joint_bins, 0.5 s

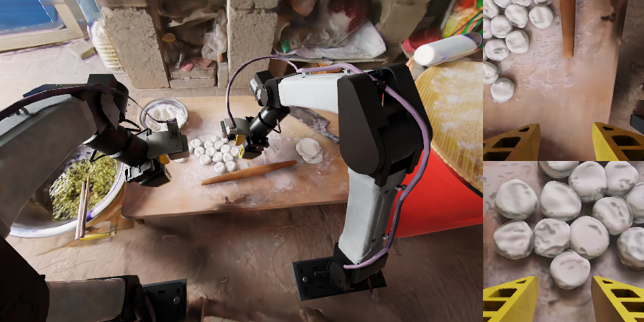R joints 16 120 81 -46 -29 -79, 362 -43 26, -6 49 -87, 99 10 -1, 39. L joints -2 87 63 -62 24 79, 266 151 117, 5 -42 -91, -99 -13 1, 38. Camera 3 40 587, 49 -12 -86, -14 -99 6

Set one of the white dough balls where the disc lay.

132 132 125 137 128 133 105 128 128 128 129 128 128 105
